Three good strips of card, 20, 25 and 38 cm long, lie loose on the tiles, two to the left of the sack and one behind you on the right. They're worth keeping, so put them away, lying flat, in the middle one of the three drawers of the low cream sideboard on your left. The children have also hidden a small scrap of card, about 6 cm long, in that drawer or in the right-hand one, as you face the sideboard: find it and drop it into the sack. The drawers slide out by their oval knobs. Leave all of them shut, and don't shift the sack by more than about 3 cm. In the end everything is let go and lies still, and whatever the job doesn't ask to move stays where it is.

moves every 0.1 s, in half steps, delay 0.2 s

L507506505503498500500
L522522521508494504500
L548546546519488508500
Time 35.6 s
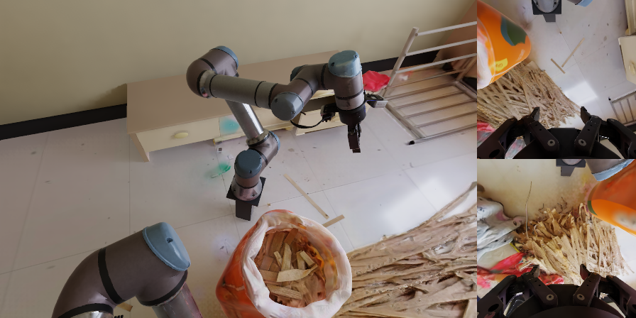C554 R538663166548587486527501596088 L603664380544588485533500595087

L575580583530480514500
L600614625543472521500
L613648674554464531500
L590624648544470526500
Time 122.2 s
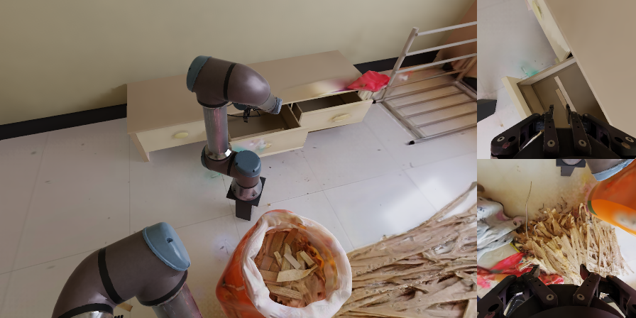C554 R538663166548587486527501596087 L510754502497599511525491596029

L436440459496522501500
L457456473497516500500
L475474485500510500500
L488486492
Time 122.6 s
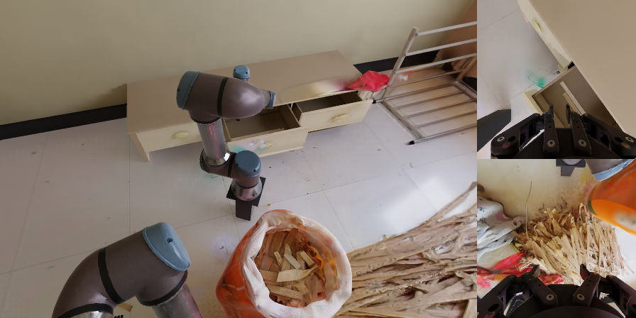C554 R538663166548587486527501596087 L500745495498600508537494593029

L495492497
L497494500
hold
hold
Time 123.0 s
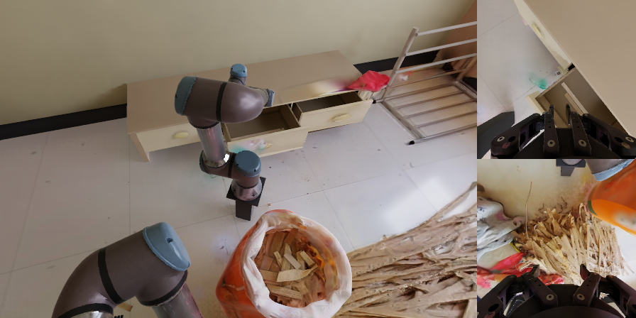C554 R538663166548587486527501596087 L498742494498600508540494592029

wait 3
L497500503
L486500509
L467500519
L443500531498500501500
L413500542
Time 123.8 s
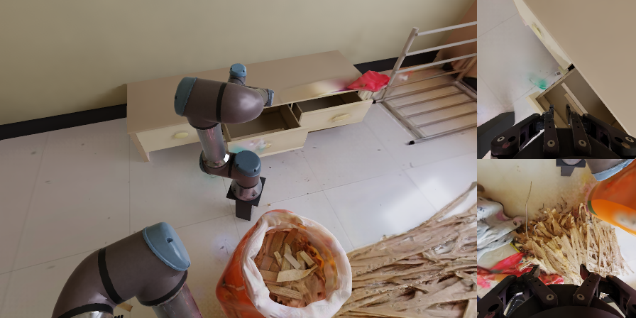C554 R538663166548587486527501596087 L497742494498600508540493592029

L382502552497500503500
L348504557
L312508558495500504500
L277516553
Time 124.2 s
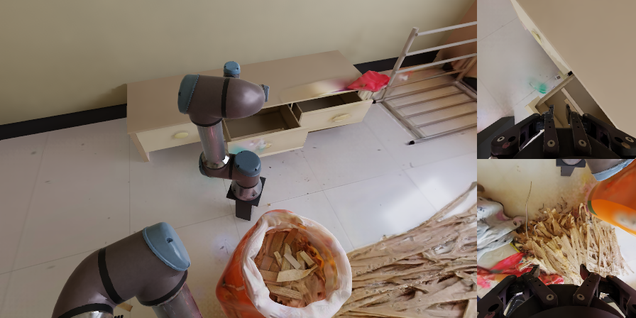C554 R538663166548587486527501596087 L488742498497600507540494592029

L239524540494500502500
L288522525
L262530509
L232540484496500501500
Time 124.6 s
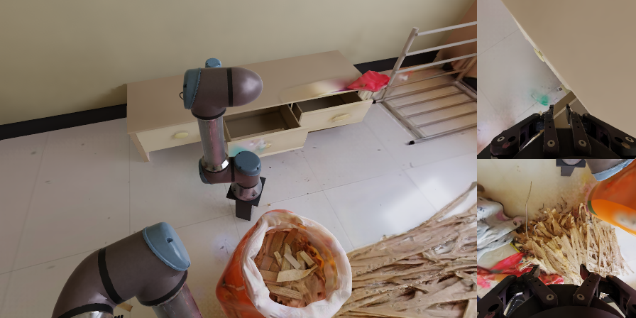C554 R538663166548587486527501596087 L463743505496600506540496592029

L280534481
L239546455496500501500
L305538458
L257552427
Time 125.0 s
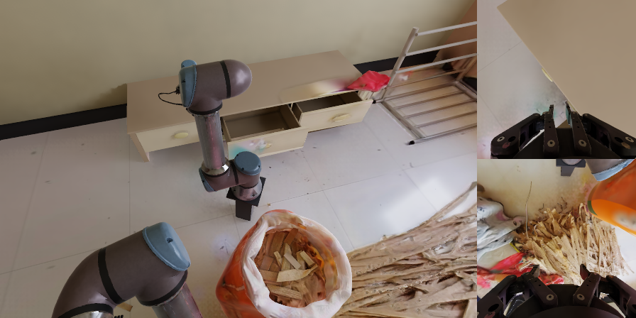C554 R538663166548587486527501596087 L434747505496600504540498592029

L314542437
L260560396496500498500
L315548413
L261568362
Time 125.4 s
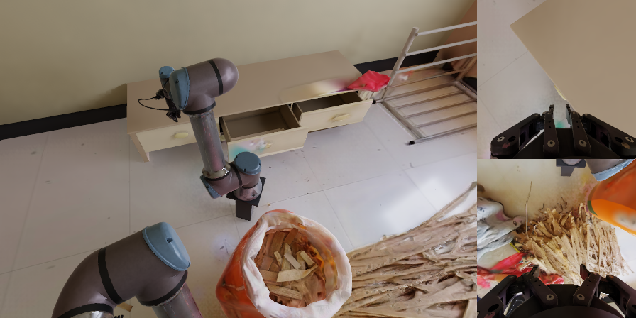C554 R538663166548587486527501596087 L408752498496600503540499592029

L317554386
L269576327496500498500
L324560360
L283584295
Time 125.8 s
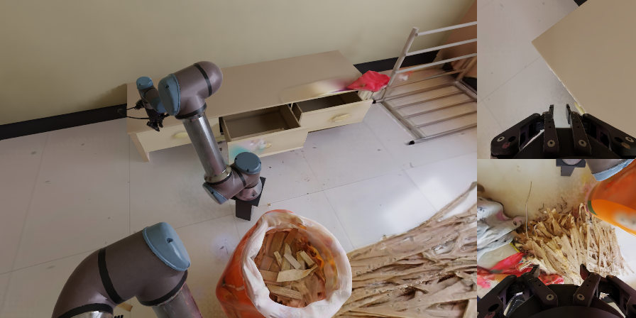C554 R538663166548587486527501596087 L386758487496600501540500592029

L338566336
L305590264
L354572312
L330598238497500497500
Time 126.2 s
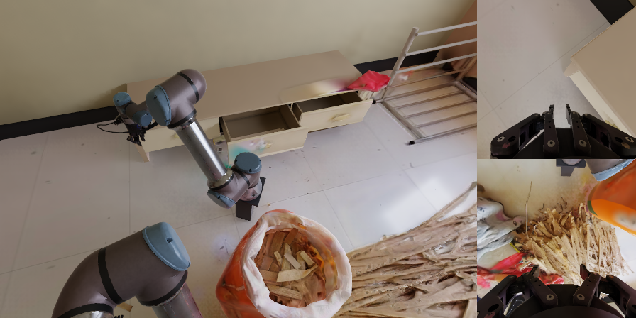C554 R538663166548587486527501596087 L359767465497600500540501592029

L373576294
L358602218
L399580278
L392606203
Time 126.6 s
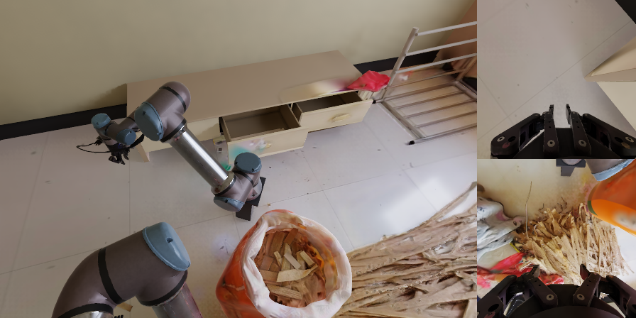C554 R538663166548587486527501596087 L340777438497600500539501592029

L424582268
L426606197
L450584265
L460606197500500497500
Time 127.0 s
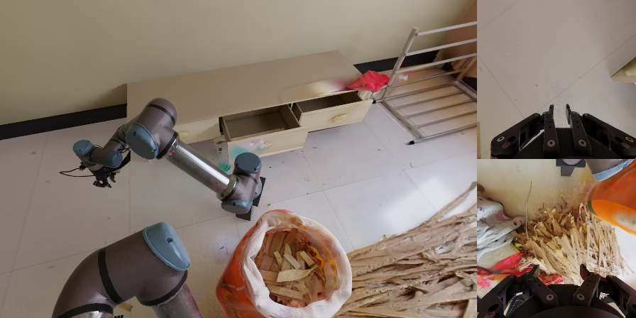C554 R538663166548587486527501596087 L327787407498600499539502592029

L477584266
L492606205
L500582273
L520602221
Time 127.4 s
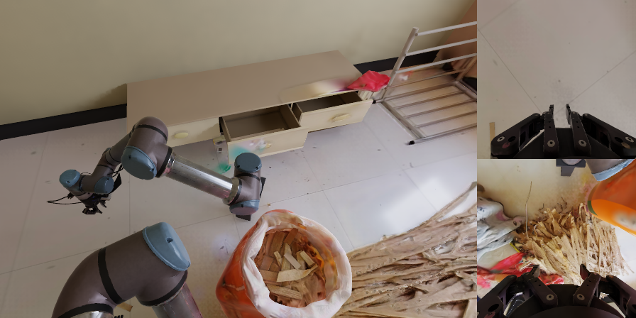C554 R538663166548587486527501596087 L321798375498600499539501592029

L522580286
L542598238
L537576302
L558592264
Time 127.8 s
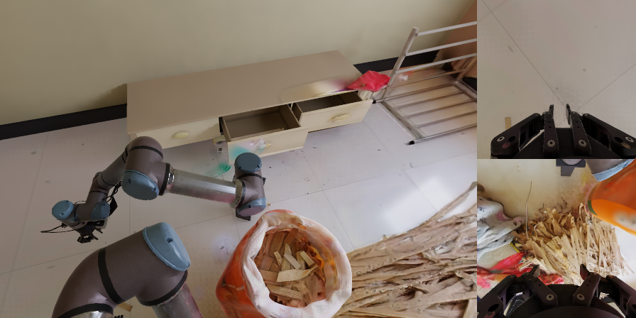C554 R538663166548587486527501596087 L322809345499600499539501592029

L579600242500500497500
L568584292
L584588284
L592586296
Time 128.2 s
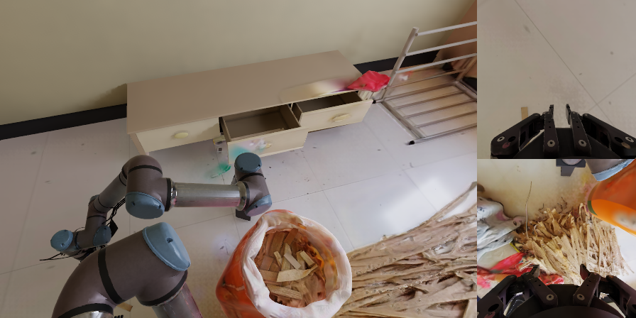C554 R538663166548587486527501596087 L328819317499600499539501592029

L595584306
L590574331
L571558372
L550540418
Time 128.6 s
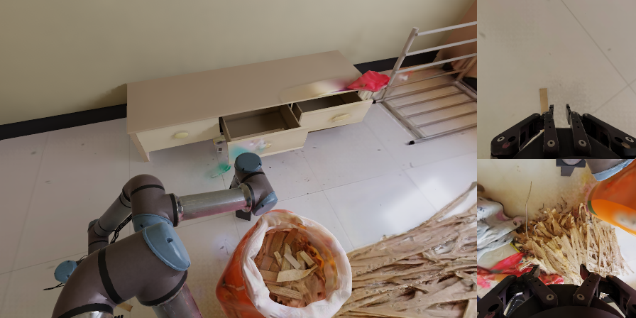C554 R538663166548587486527501596087 L338829293500600500539500592029

L530524452
L517514476
L508508488
L505506496
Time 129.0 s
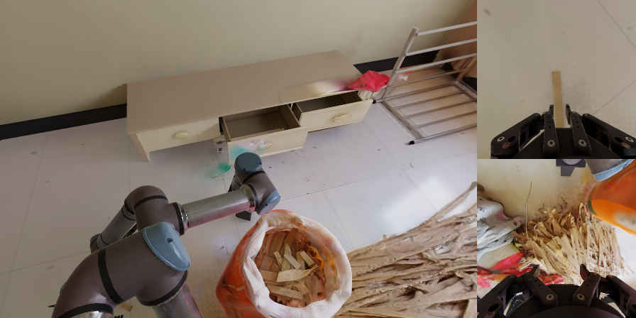C554 R538663166548587486527501596087 L345834280500600500539500592029

L503506497
L502506499
L500504500
hold
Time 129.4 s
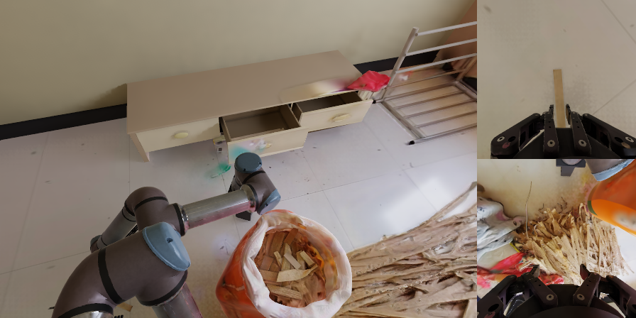C554 R538663166548587486527501596087 L346834279500600500539500592029

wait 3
L501506502
L501512502500498500500
L501516502500496500500
L501518502
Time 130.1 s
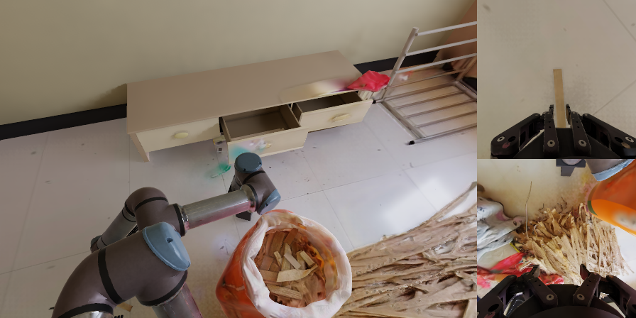C554 R538663166548587486527501596087 L346835279500600500539500592029

L501518502500494500500
L501518502
L501518502
L501516502
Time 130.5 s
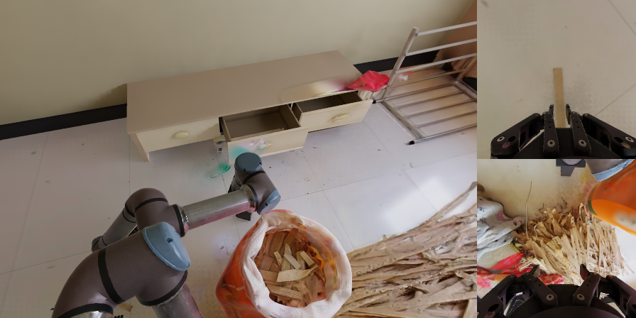C554 R538663166548587486527501596087 L346837279500600500538500593029

L500514500500496500500
L500512500
L500512500
L500510500
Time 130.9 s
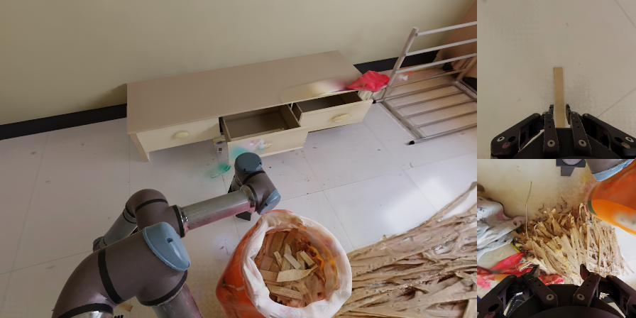C554 R538663166548587486527501596087 L346839279500600500537500593029

L500510500
L500508500
L500508500
L500508500
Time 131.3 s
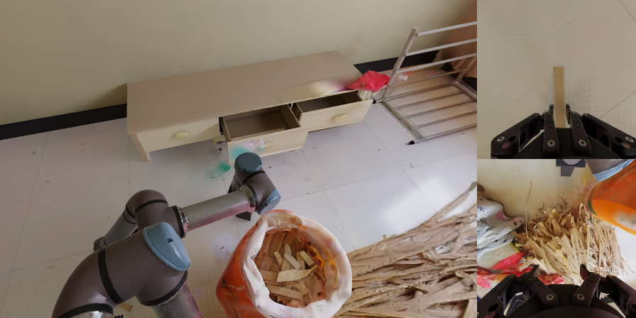C554 R538663166548587486527501596087 L346841280500600500536500593029

L500508500
L500508500
L500508500
L500508500
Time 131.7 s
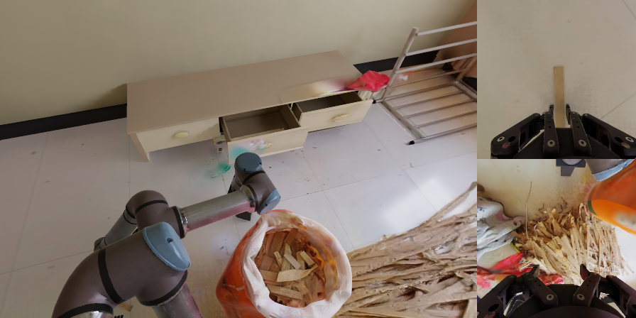C554 R538663166548587486527501596087 L346841280500600500536500593029

L500506500
L500506500
hold
hold
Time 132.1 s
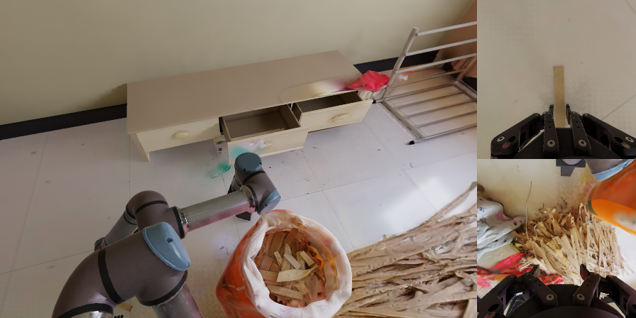C554 R538663166548587486527501596087 L346842280500600500536500593029

hold
L500502500
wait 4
L500500500500498500471
L500500500500498500471
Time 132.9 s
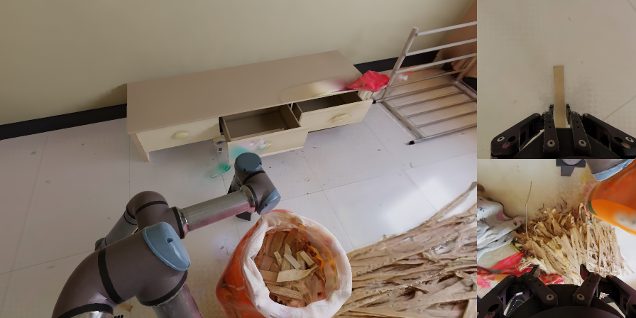C554 R538663166548587486527501596087 L346843280500600500536500593029

L500500500500498500471
hold
L500500500500500500477
L500500500500500500477
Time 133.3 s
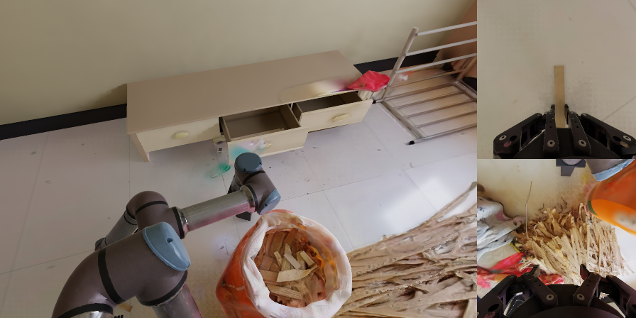C554 R538663166548587486527501596087 L346843280500600500535500594023

L500500500500500500477
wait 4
L501484504
L502468509
L508432538500498500490
L509396565500494500490
L513374595501490502490
L519366619501486502490
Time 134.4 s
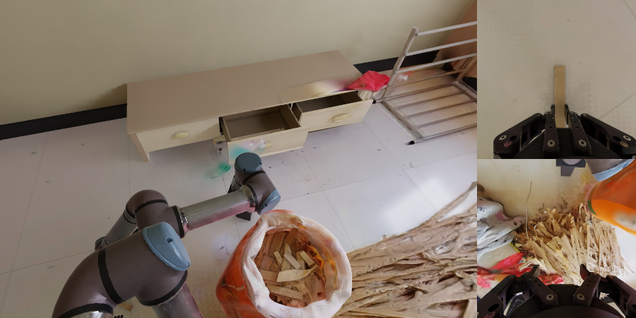C554 R538663166548587486527501596087 L347842280501600500535500594023

L516394598501488502490
L518396607500486500490
L520398616500486500490
L522390629500484500490
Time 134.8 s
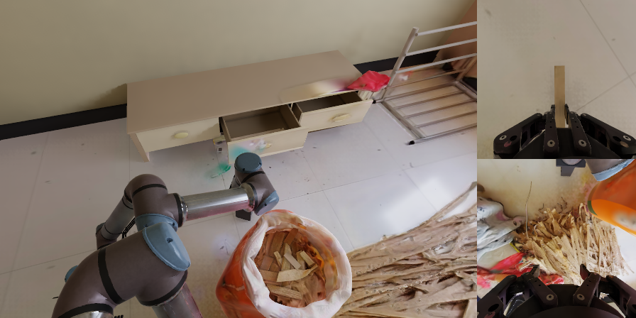C554 R538663166548587486527501596087 L349826293500600500530500595023

L525382642498482501490
L520408610498486501490
L521404614498486501490
L522402619500486500490
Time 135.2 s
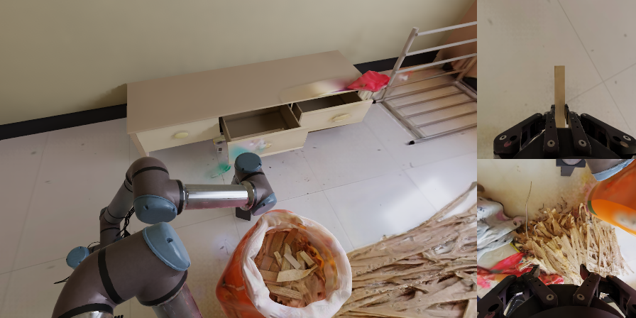C554 R538663166548587486527501596087 L351814308501600500524500597023

L524392630500484500490
L525384642500482500490
L521408612500486500490
L522406616500486500490
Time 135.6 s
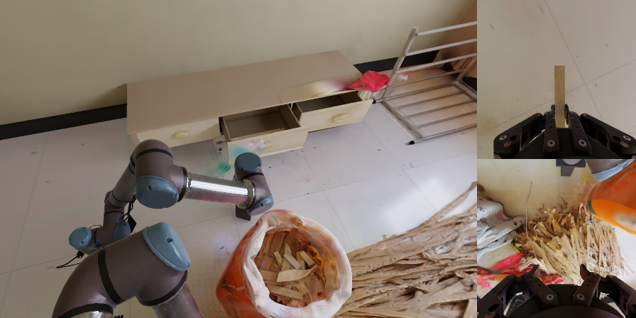C554 R538663166548587486527501596087 L354803322500600500518500598023

L522404619500486500490
L525394632500484500490
L525386642500484500490
L521410612500486500490
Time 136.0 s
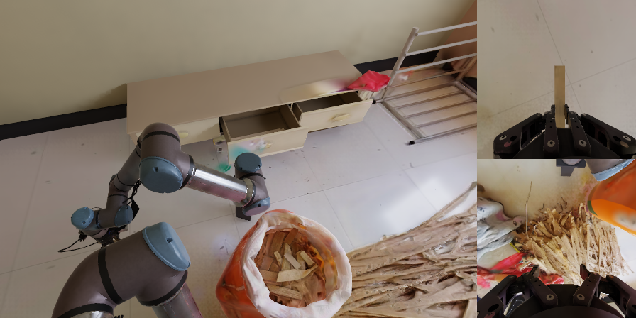C554 R538663166548587486527501596087 L356792336501600500511500599023

L522406616500486500490
L524404618498486501490
L523402620498486501490
L523402620498486501490
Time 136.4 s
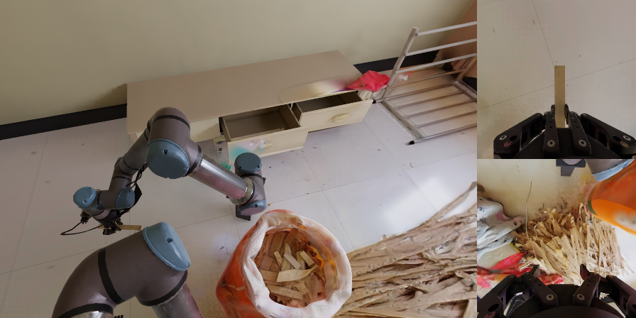C554 R538663166548587486527501596087 L359780351501600500505500600023

L519426590500490500490
L514450561500492500490
L509470534
L505484516
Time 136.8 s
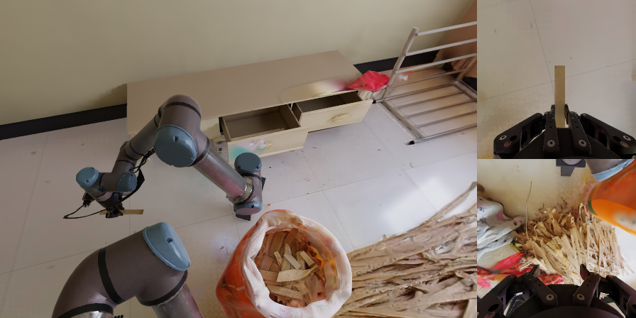C554 R538663166548587486527501596087 L361769365500600500500500600023

L502490509
L501494504
L501496502
hold
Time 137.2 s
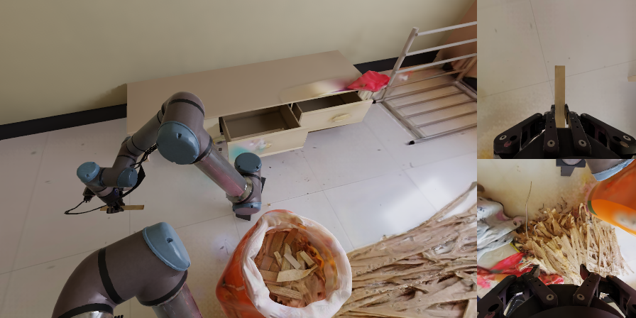C554 R538663166548587486527501596087 L362767368501600500498500600023

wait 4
L498502504
L498500520
L498498545
L499496581
L501492615500498500490
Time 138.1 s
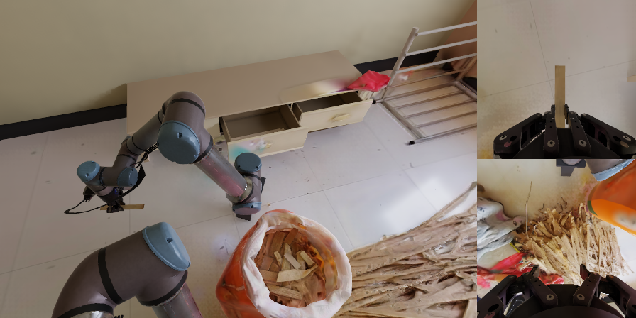C554 R538663166548587486527501596087 L362766368500600500498500600023

L506490650
L516488684500494500490
L527486713500494500490
L543486739500494500490
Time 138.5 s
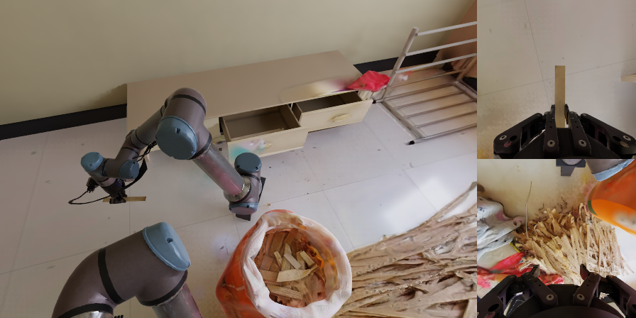C554 R538663166548587486527501596087 L362766381501600500498500600023

L560484761500492500490
L552488703
L569486715500494500490
L589486727500494500490
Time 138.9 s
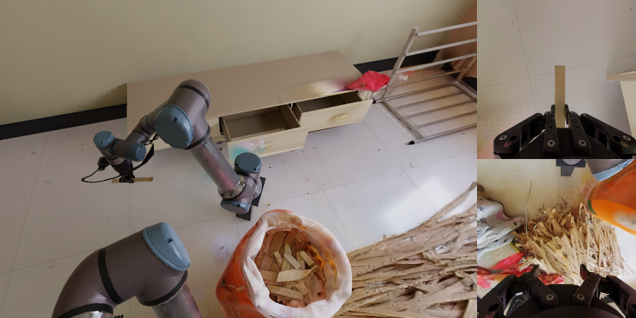C554 R538663166548587486527501596087 L365764404501600500495500600023

L618484752500492500490
L602486704
L625486713500494500490
L650486718500494500490
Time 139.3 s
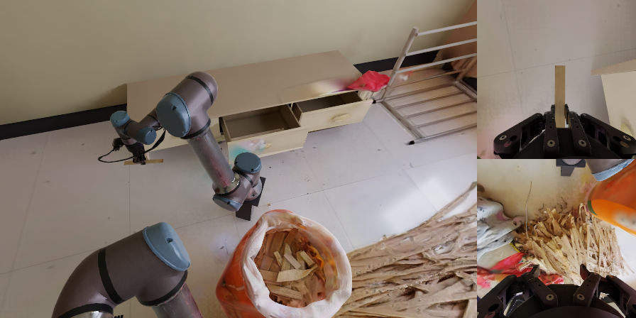C554 R538663166548587486527501596087 L376762435501600500492500600023

L625490672
L655488686500494500490
L683488689500492500490
L651490650500494500490
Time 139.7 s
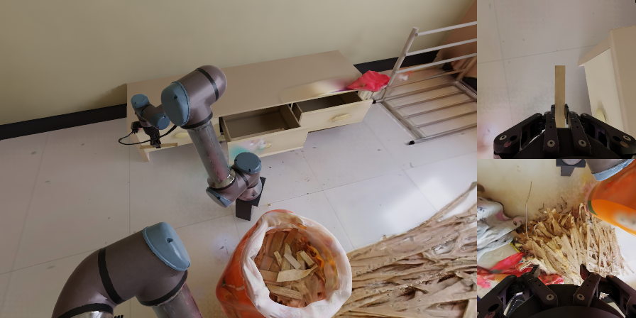C554 R538663166548587486527501596087 L392761460501600500490500599023

L683488658500492500490
L709488655500492500490
L673490620500494500490
L702490621498494501490
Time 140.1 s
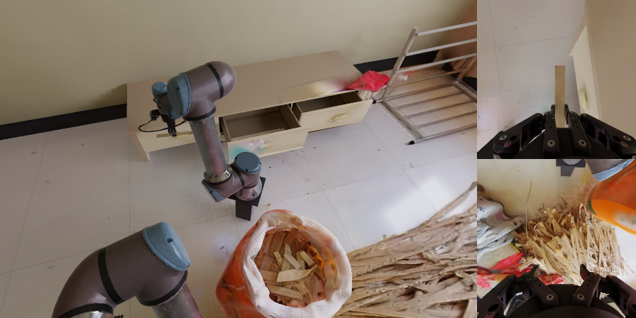C554 R538663166548587486527501596087 L411759480501600500487500599023

L724490614498492501490
L682492587498494501490
L708492581500494500490
L726494568500492500490
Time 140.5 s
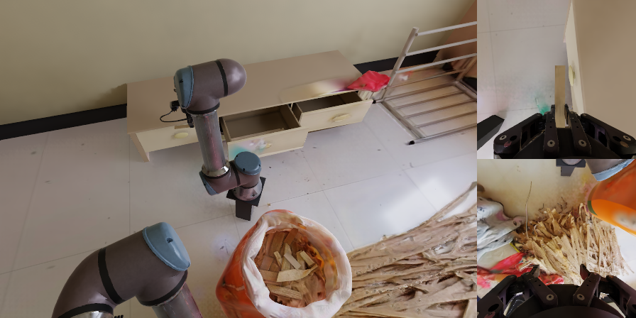C554 R538663166548587486527501596087 L435758496501600500484500599023

L754494561500492500490
L704494545500494500490
L711494531500494500490
L713494517500494500490
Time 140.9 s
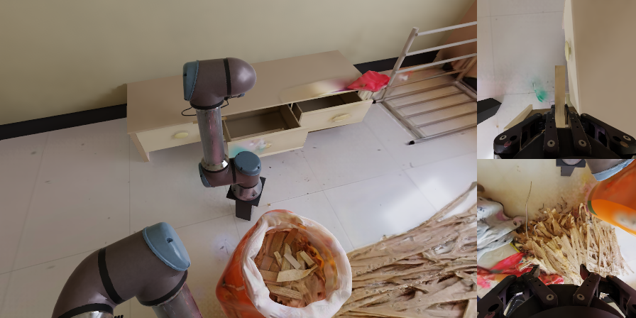C554 R538663166548587486527501596087 L461757505501600500482500598023

L724496506500492500490
L730496491500492500490
L723496478501492502490
L706496468501492502490
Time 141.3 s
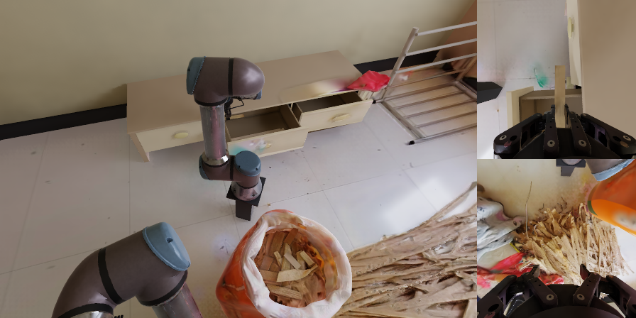C554 R538663166548587486527501596087 L487757508501600500479501598023

L687498461501494502490
L665498458
L641498457500496500490
L616500462
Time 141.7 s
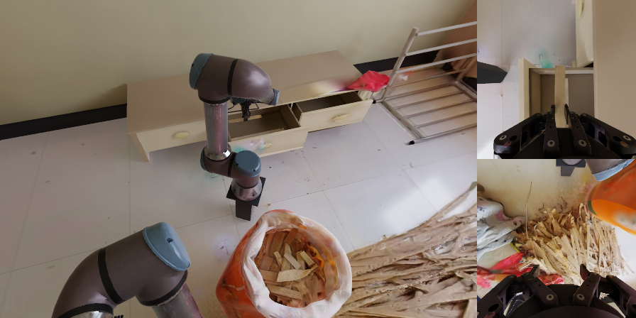C554 R538663166548587486527501596087 L512756505500600500476500597023

L590500468500496500490
L565500475
L540500483
L522500489
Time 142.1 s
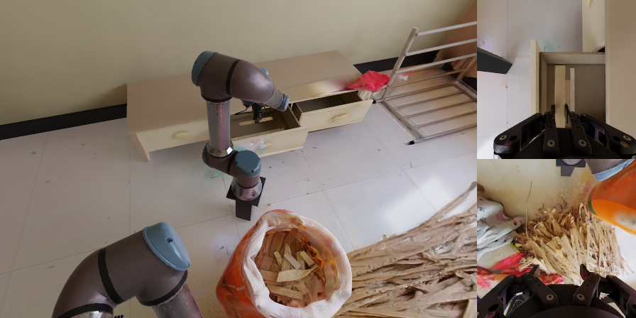C554 R538663166548587486527501596087 L527756500500600500475500597023

L512500496
L506500498
hold
hold
